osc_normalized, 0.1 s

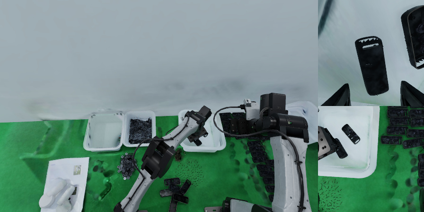R 274 -273 307, 49 1 -87, -1 -100 -1, 98. L 370 -141 63, 16 -20 -97, 37 -90 24, 49. Camera -55 77 884, 62 -2 -78, -4 -100 -1

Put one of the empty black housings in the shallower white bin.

[0.000, 0.000, 0.000, 0.000, 0.000, 0.000, -1.00, -0.045, 0.027, 0.181, -0.023, -0.040, -0.019, -0.02]
